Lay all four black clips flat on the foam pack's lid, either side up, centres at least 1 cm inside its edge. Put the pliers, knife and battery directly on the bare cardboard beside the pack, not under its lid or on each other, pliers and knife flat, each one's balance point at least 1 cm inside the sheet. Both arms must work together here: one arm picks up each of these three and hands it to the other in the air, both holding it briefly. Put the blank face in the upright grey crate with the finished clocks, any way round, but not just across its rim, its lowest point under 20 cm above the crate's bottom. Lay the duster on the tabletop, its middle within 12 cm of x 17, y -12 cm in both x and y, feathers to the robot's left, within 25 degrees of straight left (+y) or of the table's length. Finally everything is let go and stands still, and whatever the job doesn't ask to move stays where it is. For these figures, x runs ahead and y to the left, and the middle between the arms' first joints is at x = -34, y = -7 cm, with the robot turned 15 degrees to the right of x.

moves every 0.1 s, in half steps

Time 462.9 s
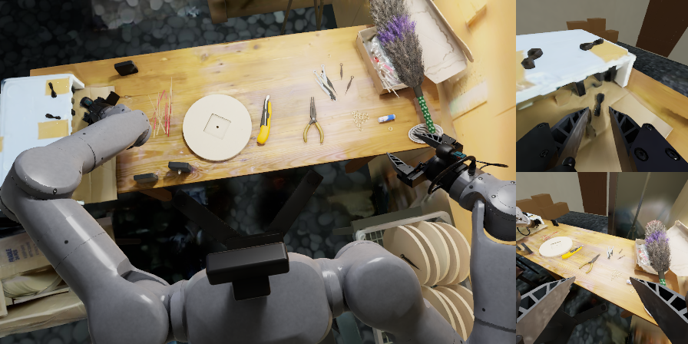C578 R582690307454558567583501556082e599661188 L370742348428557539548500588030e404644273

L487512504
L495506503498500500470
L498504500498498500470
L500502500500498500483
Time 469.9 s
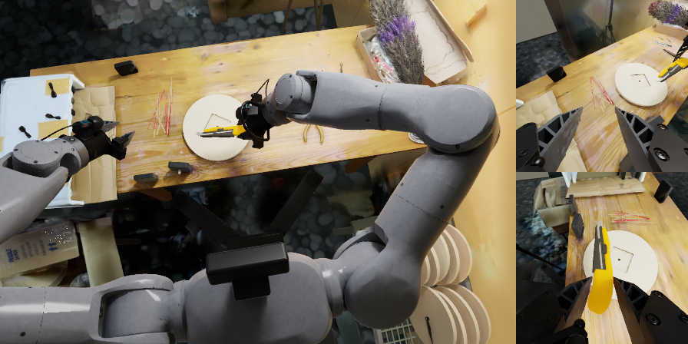C578 R483720324443582495493502600030e577624296 L416709321538574555583500444048e394605231

R460466498504464501490 L618498499492578509500
R472478497504482501490 L618496499494578511500
R489490502502494498490 L622498500494580511500
R497496504 L628498501494570509500
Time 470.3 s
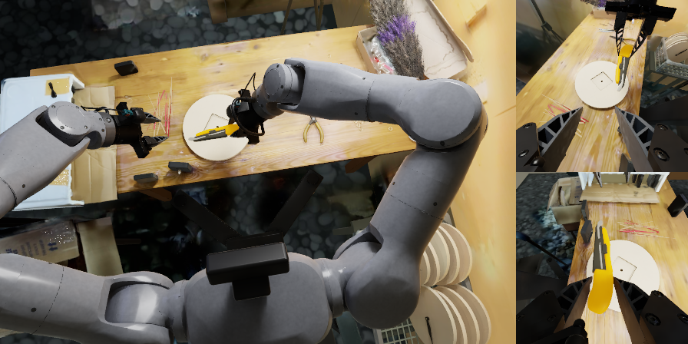C578 R479717323444582489482501598030e572622297 L441709320555580525541500409048e401604247

R497496504 L633498500496560507500
R498498502 L615498496499538506500
L592500500499518504500
L547500497500506502500
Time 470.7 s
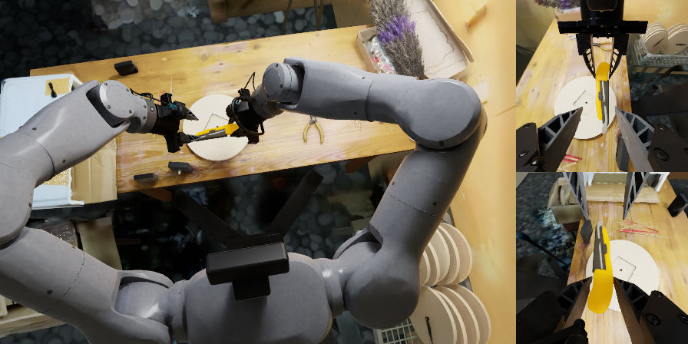C578 R479717323444582489481501598030e571622297 L461708320556582511519500402048e410602258

L517500497
hold
hold
hold
L510518500
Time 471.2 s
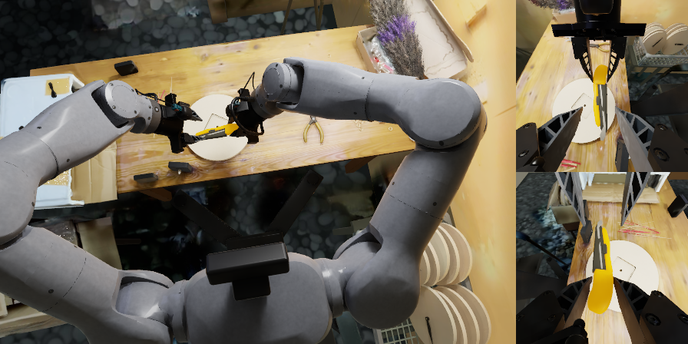C578 R479717323444582489481501598030e571622297 L463709320556582512519501402048e411602259

L520534500
L527542497
L529540500
L520528500
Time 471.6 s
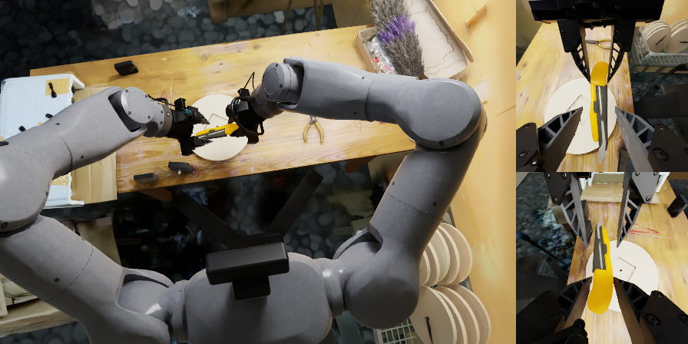C578 R479717323444582489481500598030e571622297 L467716320556582511519500402048e413605263

L512516500
L505506503500502498460
L505502503500502498460
L502500500500500500464
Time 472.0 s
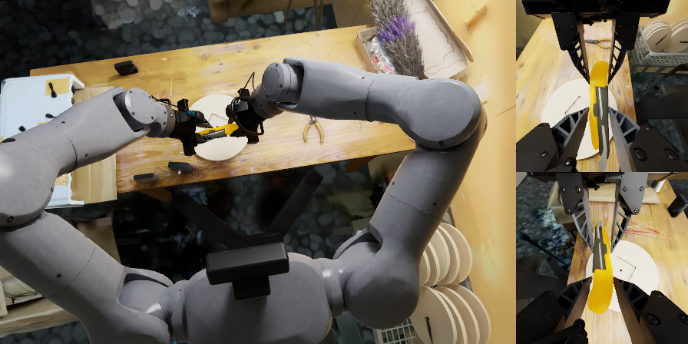C578 R479717323444582489481501598030e571622297 L468718320556582511519500402029e413606265

L502500498500500500472
L502498500500500500472
L502498500500500500472
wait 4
R502498500500500502522
R502498500500500502522
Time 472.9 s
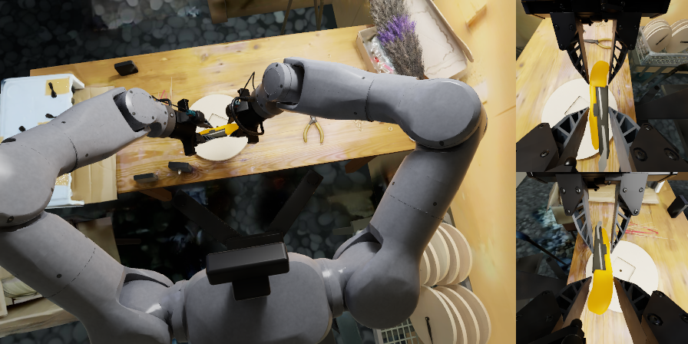C578 R479717324444582489481500598040e572622297 L468718320556582511519500402029e413606265

R516482503500504500519
R527464505500508498500
R551458508500534500500 L485504503
R570462508500556502500 L470504508500498500490
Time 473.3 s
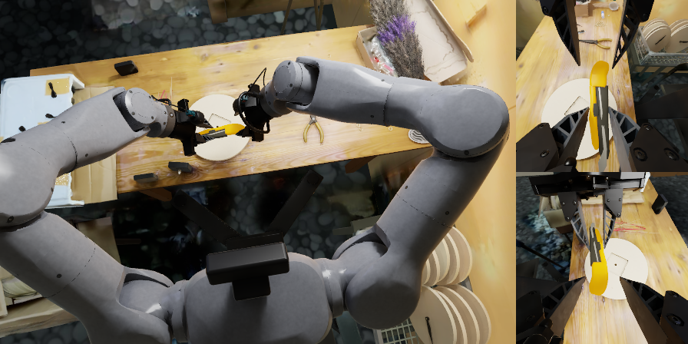C578 R486710325443582499498500600051e580620292 L467718321556582511519500402029e413606264

R584486500500570502524 L435508520500480500490
R584506498500578502524 L411514525500466500490
R586530486498578502514e594558437 L394516530502442500490
R587542485498576502500e578566444 L389514533504426501490
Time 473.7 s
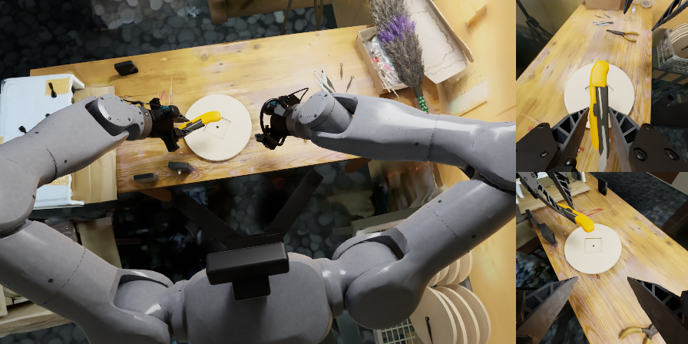C578 R503713327452582531552498586075e598625280 L449720327550582529548502412029e406608259

R585550480497578504500 L391514525502422502490
R587554483497578504500 L393512526502420502490
R585558480495576503500 L395512526502422502490
R587558481496578501500 L395514524502422502490
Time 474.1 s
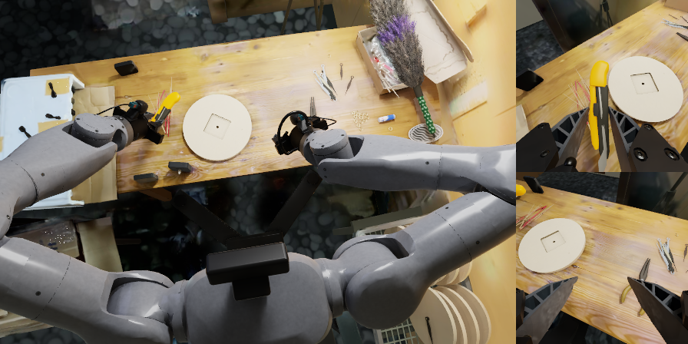C578 R521722327475581554590499543075e605635274 L427723333524582552589504454029e400609252

R590562479496574501500 L397514525502422502490
R590564477496568501500 L398516523500422502490
R578558479494542499500 L400518523500424502490
R565550482494518499500 L399518525500424502490
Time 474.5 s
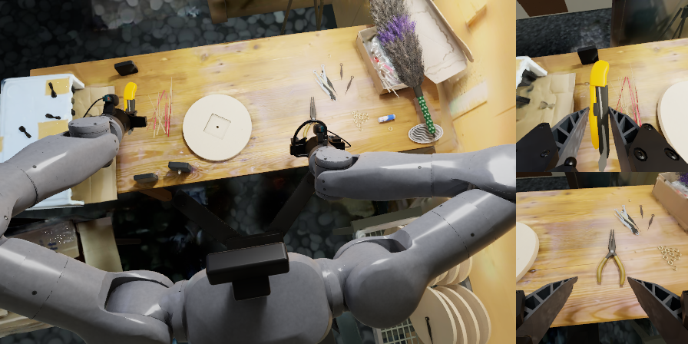C578 R537732324497582558600500506075e606640275 L405725338490582557599506510029e397613253

R540528494498510500500 L395528526500430502490
R517512495 L391538527499440504490e509540547
R501502496e505508493 L406554520500466502490e508544542
Re505508493 L427562516500490502490
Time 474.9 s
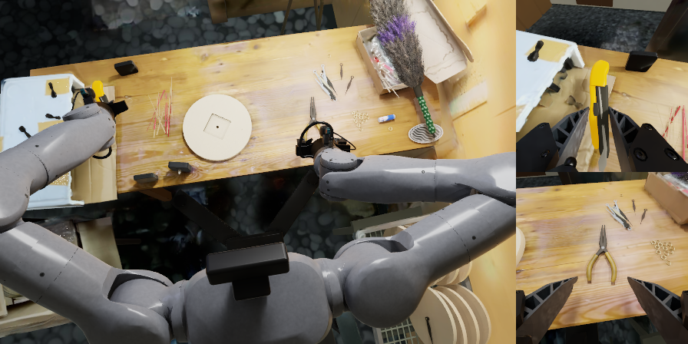C578 R541735323499582557600500502075e608642272 L387733343471581550590506542029e398620260

R503504496 L452562505
L470556498
L490538498
L494522499
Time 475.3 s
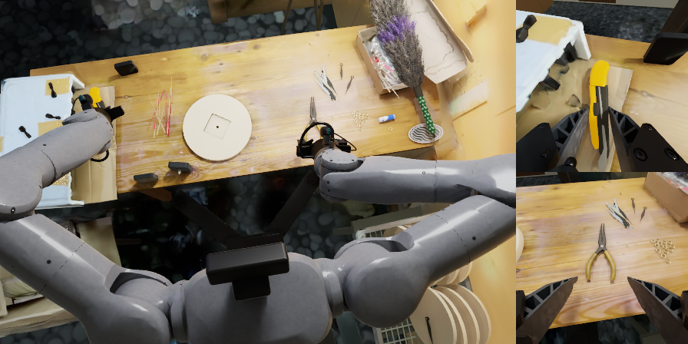C578 R541735323499582557600500502075e608642271 L381742343470582549590507543029e398627263

L500508502500502500518
L498504502500500500518
L498502500500500500516
hold
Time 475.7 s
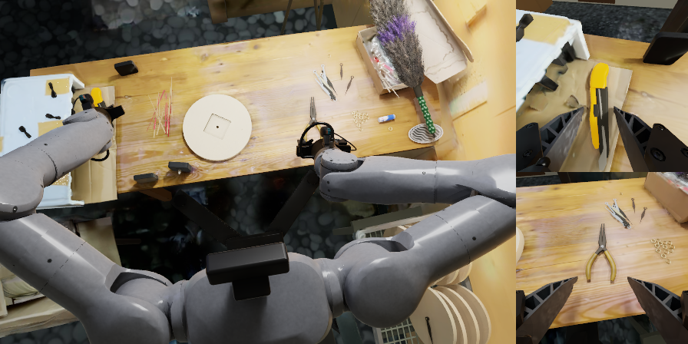C578 R541735323499582557600500502075e608643272 L381743344471582550590507543045e398627263

hold
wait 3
R499516514 L504480499
R499534526 L508456500
R498542530 L514422503
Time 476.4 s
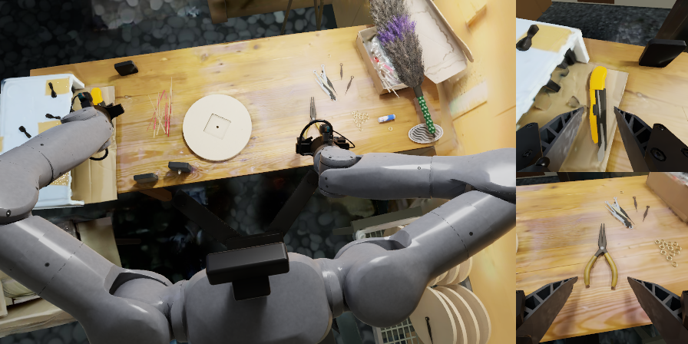C578 R541739326499582557600500502075e606643275 L383737343471582549590507542045e398624262

R499542526 L518402503
R498530518 L515412505
R500518510 L511434506
R499508506500498500460 L504468501
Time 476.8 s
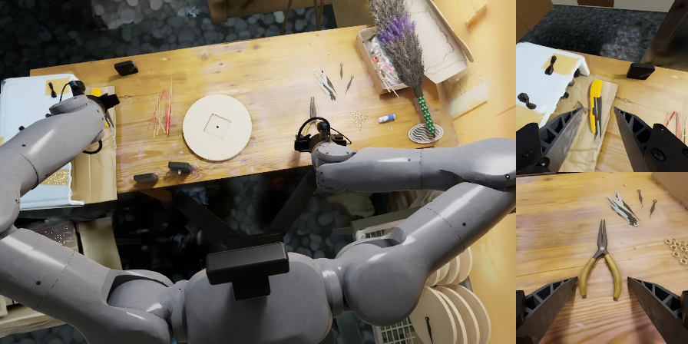C578 R541744329499582557600500502069e603644279 L386723344471582550590507542045e398615256

R499504504500500500460 L500488500
R502502502500500500460
R500500500500500500460
R502500502500500500460
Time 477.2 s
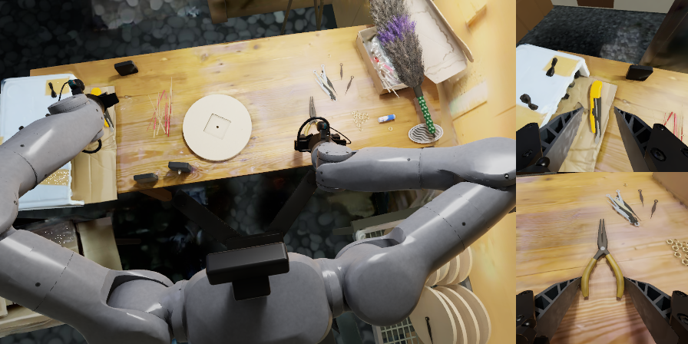C578 R541744330499582557600500502062e603644279 L386722344471582550590507542045e398614255

R500500502500500500460
R496480501500494500490 L505474497500504500500
R492458500500490500490 L509452496500508500500
R465442499502466502490 L542444492502536500496
R443440499502442502490 L575450482502564498500
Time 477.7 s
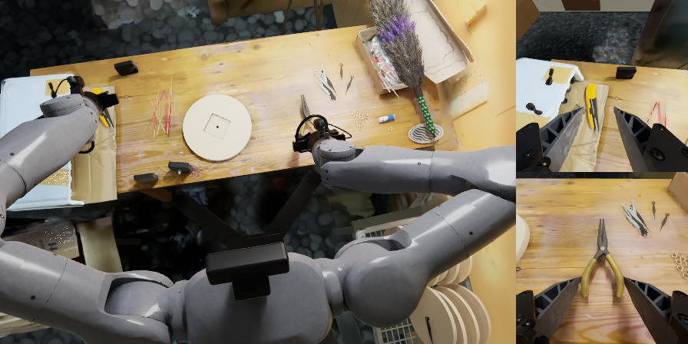C578 R536737329488583555597500522062e606641274 L392714343481582554597507524044e397610250

R433448499502432502490 L594470468501574496500
R429456500504428503490 L601482465501578496500
R427464500504428501490 L605492462499580496500
R424466501502428498490 L605494464499580496500
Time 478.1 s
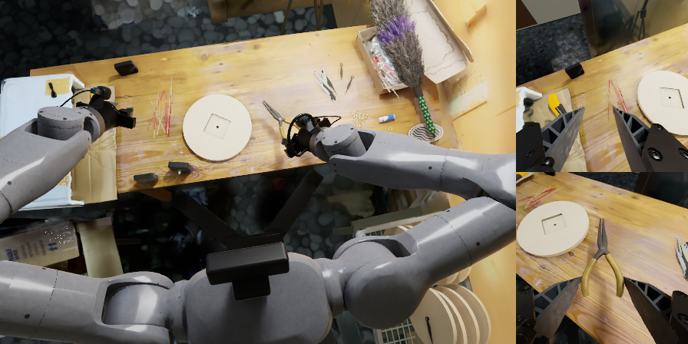C578 R520730327460582541572501569062e607637272 L413711335516582555594505466043e396606242

R418468500502424498490 L605494466499580496500e516486513
R418466502504422499490e455470554 L605494464498580498500e523488529
R418470500502424498490e441470562 L603496465496580499500
R417472498500424500490 L605496466496582499500
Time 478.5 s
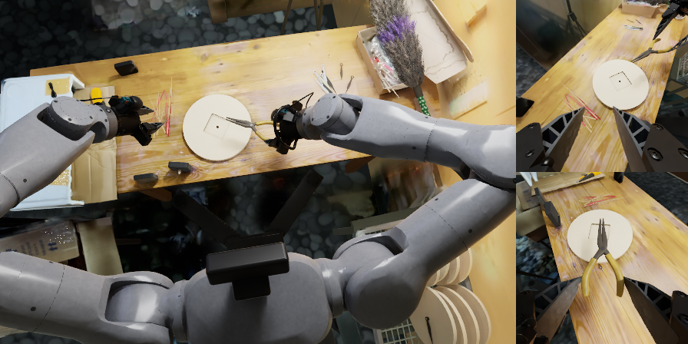C578 R503723325444582513524501597062e597631283 L436710327546582535559501419043e400604247

R413472497502426498490 L609496466498578500500
R409470498502430498490 L615498464498572500500
R415474495502452498490 L600498467498548500500
R427480498502476498490 L583500474498524500500
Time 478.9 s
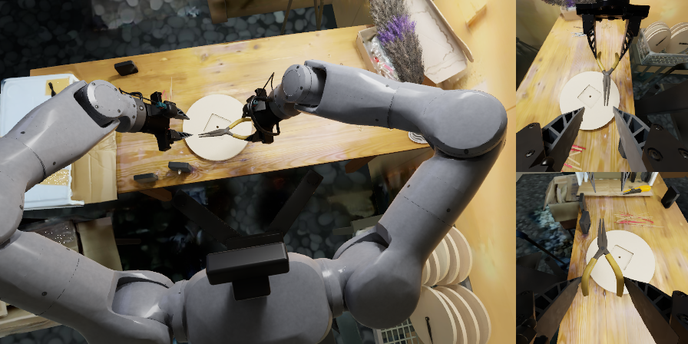C578 R487717324443582491485500599062e581626294 L456709321556582513521501402043e407604256

R458490494500490500490 L546502485498508500500
R484496497 L518502493
hold
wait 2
L514518501
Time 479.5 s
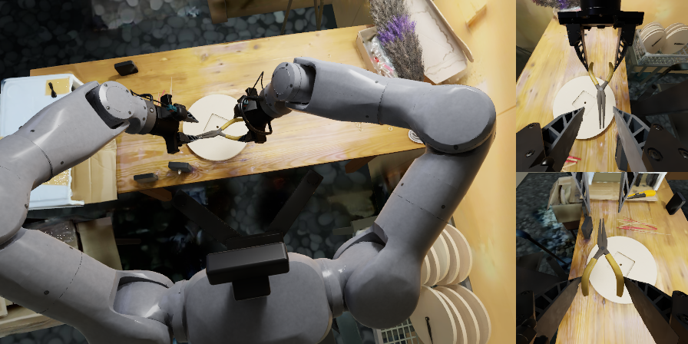C578 R484717324444582489482500598062e578625296 L460709320556582511519500402043e408604258

L526536501
L531542498
L531542498
L522528500
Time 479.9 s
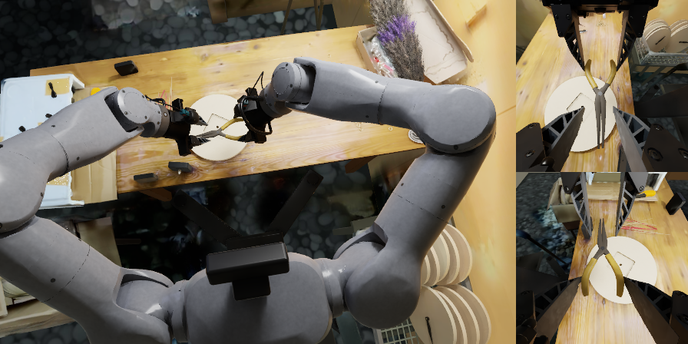C578 R483717324444582489482500598062e578625296 L465717320556582511519500402043e410607263

L513516498
L505504503502500500460
L504502501500500500460
L502500500500500500472
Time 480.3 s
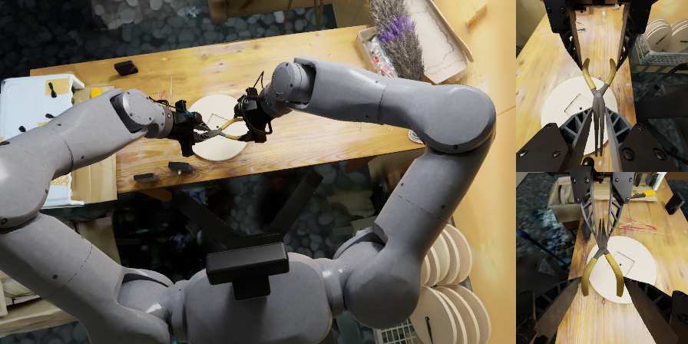C578 R484717324444582489482500598062e578625296 L466718320556582511519500402018e411608264

L502498500500500498483
L502498500500500498483
L502500500500500500483
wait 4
R500500500500500500522
R500498500500500500522
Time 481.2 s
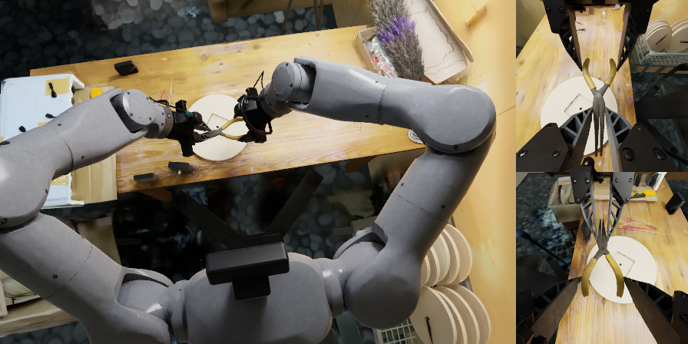C578 R484717324444582489482500598071e578625295 L467718320556582511520500402018e411608264

R512482502500502500518
R526466505500504500500
R556454515502528500500 L483502495
R580454520502552500500 L465504491500498500490
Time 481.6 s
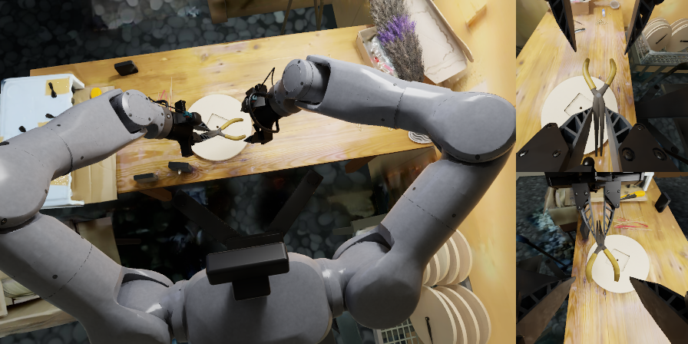C578 R491710325443582497495500600081e586624290 L465719320556582511520500402018e410608263

R588472519502568502460 L432508482500476500490
R582490518501576504460 L409510476500458500490
R581510512499578504466 L394512469498436498490
R582518510501576504485 L394512471500422498490
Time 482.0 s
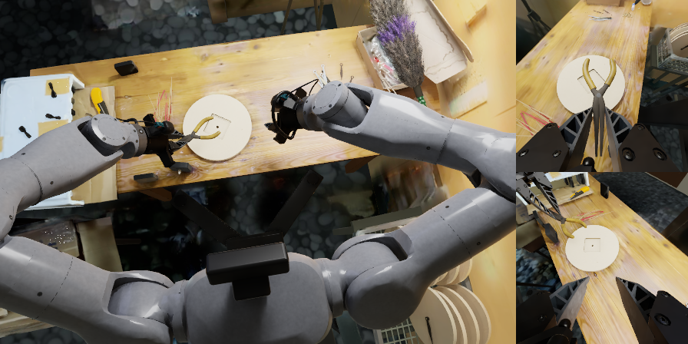C578 R507709330449581528547499588037e603629275 L446721316548582530553501415018e401607251

R582526506501576504495e558562436 L396512467500418498490
R582528506499576504500e541554449 L399510466500418498490
R581530504500576502500 L398510468500418498490
R580530506500576500500 L398512468500420498490e480504435
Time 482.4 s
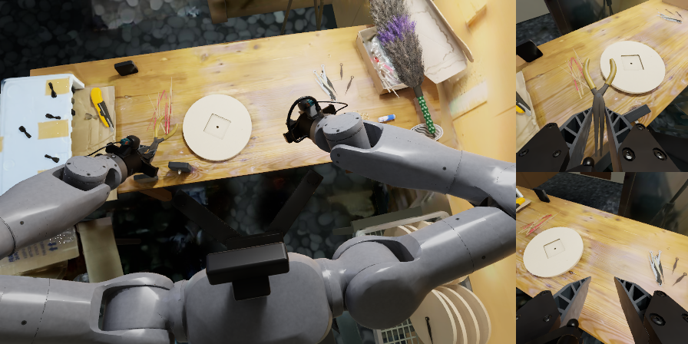C578 R524714333471579554587499549035e610638267 L424724310522582553592501460018e392608234

R579532501500576502500 L400514468500420498490
R579534503500574500500 L398514468500420498490
R577536501498574500500 L400524468500428498490
R577534503498574498500 L396534469500434498490
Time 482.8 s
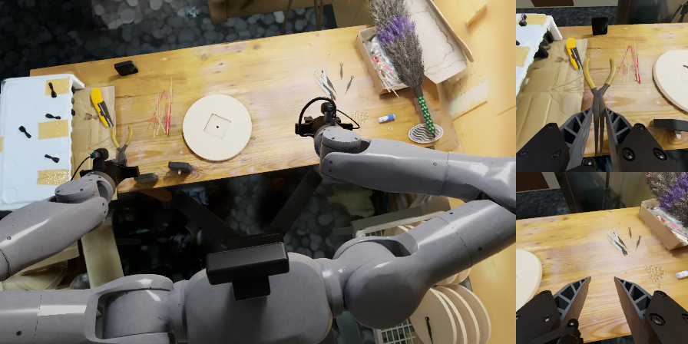C578 R541719334503579562600501493035e608639271 L402729303491582557599500515018e389611226

R576530507501574496500 L413550475500460498490
R576530509501574496500 L428558484500486500490
R576530509500572498500e462506549 L454562487
R577530511501574496500 L473556491e476558489
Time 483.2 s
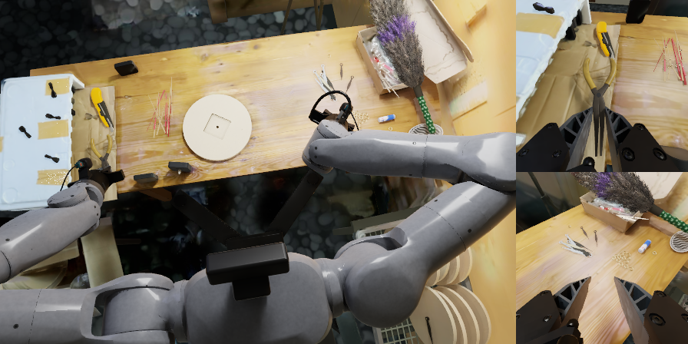C578 R557725336536578551581501442035e601639281 L389739301484582555597501526018e385619225

R579530512501576496500 L493536496e482544486
R577530513501574496500 L498520500
R593532514501570496500 L500508502502500500518
R605536517501566496500e485504515 L500506500500500500518
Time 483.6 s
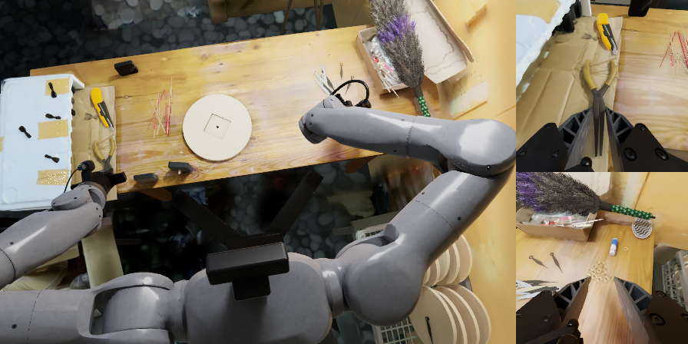C578 R575731338558578526541500409035e596641287 L389743300485582555596500526026e383624224

R598534511500544498500e498500502 L500502500500500500515
R582522516503520496500
R547512507500508498500
R523506498
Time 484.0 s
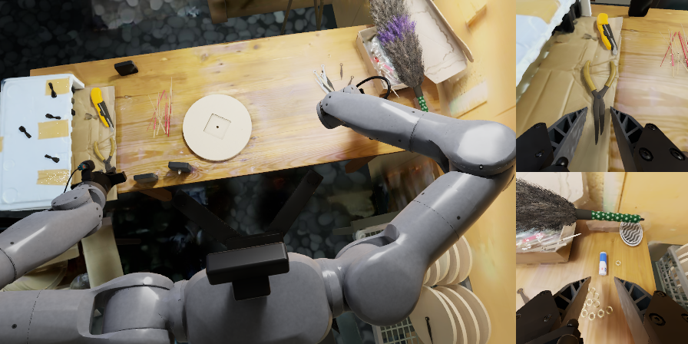C578 R587735340562577518527501404035e596642286 L389743300485582555596500526034e383624224

R504502499
R504500499
R504500499
R504502499
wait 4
R511516504 L504478501
R522534511 L508456500
R529540508 L515422505
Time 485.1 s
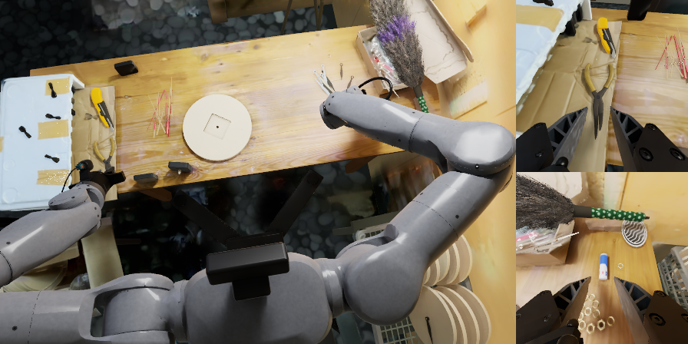C578 R591740341562576518527500404035e597644286 L390738300484582555596500527034e385619224

R527538505 L519402506
R520526504 L515412507
R510514500 L509434506
R502506500500500500465 L505466503
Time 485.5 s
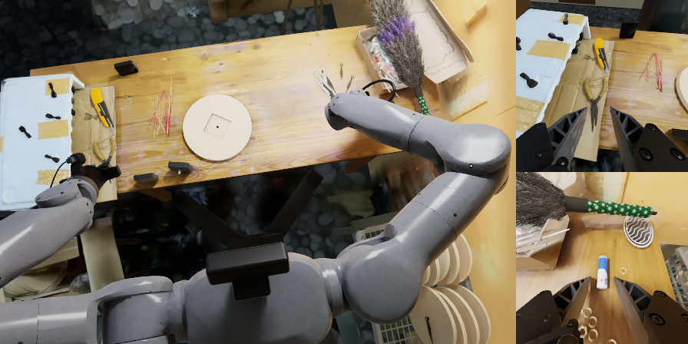C578 R594744342562576517527500404027e597647286 L393723301484582555596500527034e391606221

R500502502500500500465 L504486503e502496488
R500500502500500500480 Le498504491
R498500502500500502486
R498500502500500502486
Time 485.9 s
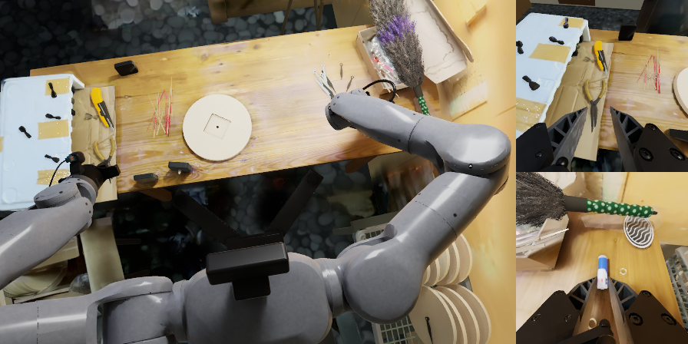C578 R594744342562577517527500404015e597647286 L393722301484582556596500527034e392606220

R498500502500500500486
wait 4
R485484495500498500490 L508498502
R471466492500496500490 L517496505
R434450491502474502490 L536492511500508498500
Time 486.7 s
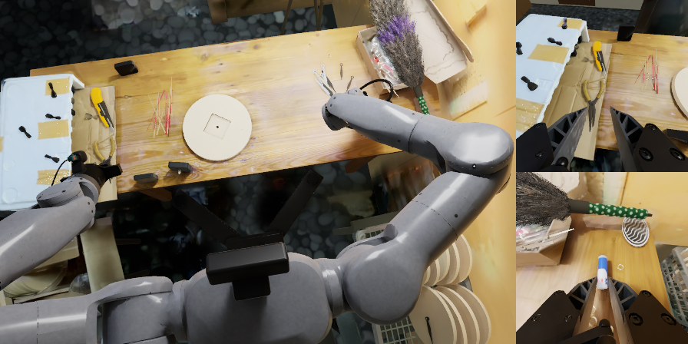C578 R590740341561576520531499405015e597645286 L395722301485582556597501526034e392606220

R409444488502454500490 L550492514500516498500
R398456482500436502490 L564490519500532500500
R399468486500426502490 L571486520500544500500
R405478483500422502490e516470479 L571486520500552500500
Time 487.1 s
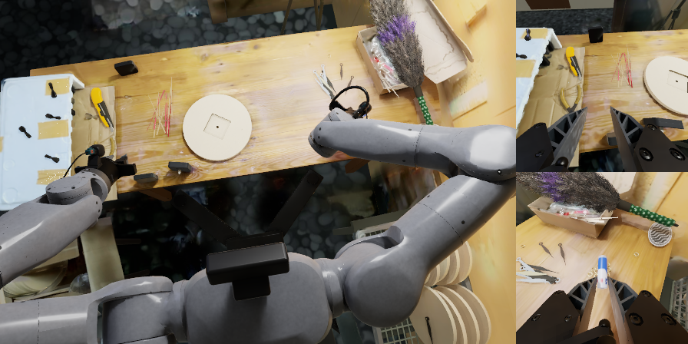C578 R570733339546577545571500429015e599639283 L409719305500582558600500500034e392605221

R405482483500422502490e517474475 L568486519500556500500
R409480484500422500490 L563486521500556500500
R409482484500424500490 L563486523500554502500e497508518
R410484482500424502490 L565488521500556502500e493512523
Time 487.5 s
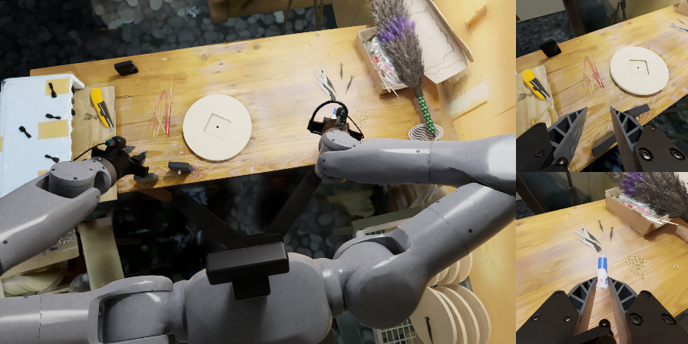C578 R550730336513577563598499480015e603635277 L423716309523582553592501460034e393605225

R410482482500424502490 L567486523500556498500
R411482484500426502490 L565488523500556500500
R411480486502424502490 L563488521500556500500
R413480487502424500490e515500476 L565488521500556500500
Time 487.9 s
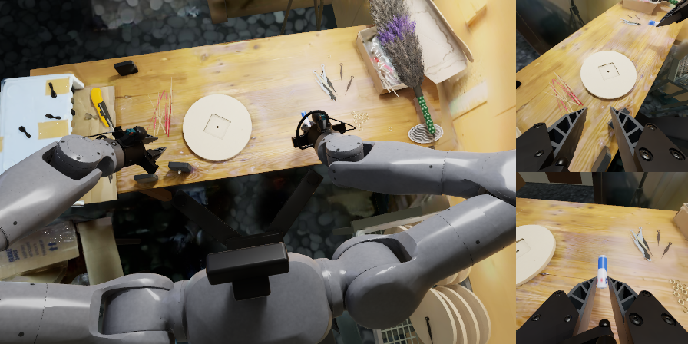C578 R531727332476577559593500537015e607633272 L437713312542582539568500426034e394606234

R417480488500426500490e504496493 L565488521500556500500
R414480491502426502490 L569488522500558500500
R414480493502424500490 L569488522500558500500
R414484491502424498490 L569488522500548502500
